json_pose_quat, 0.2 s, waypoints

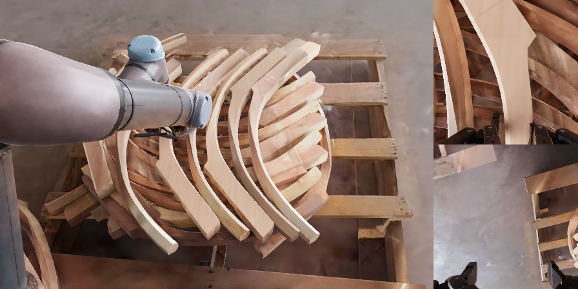R 372 -362 642, 47 0 -88, -2 100 -2, 87. L 565 463 205, 0 0 -100, -39 92 0, 35. Camera 6 13 1077, 53 28 -80, 39 -92 -7
{"right": {"position": [0.372, -0.362, 0.642], "rotation": [0.242, -0.013, 0.970, -0.005], "gripper": 0.087}, "left": {"position": [0.565, 0.463, 0.205], "rotation": [0.001, 0.199, -0.980, -0.001], "gripper": 0.035}}

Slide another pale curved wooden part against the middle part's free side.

{"left": {"position": [0.564, 0.452, 0.208], "rotation": [-0.001, 0.200, -0.980, 0.000], "gripper": 0.000}}
